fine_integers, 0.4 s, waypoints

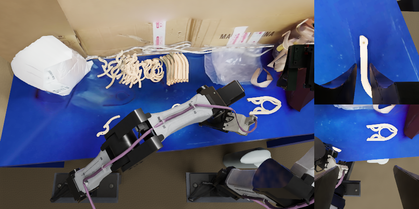R 270 -372 298, 46 3 -89, 3 -100 -2, 87. L 219 -208 21, -16 -38 -91, -92 38 0, 20. Camera 56 -13 811, 28 0 -96, 0 -100 0
26960,-37228,29798,-30299,-325,-7449,8700,21906,-20809,2070,15374,-23002,3320,2004

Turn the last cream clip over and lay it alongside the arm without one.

26926,-37238,29764,-30315,-386,-7396,8686,22412,-21309,6662,15426,-22983,3304,1905
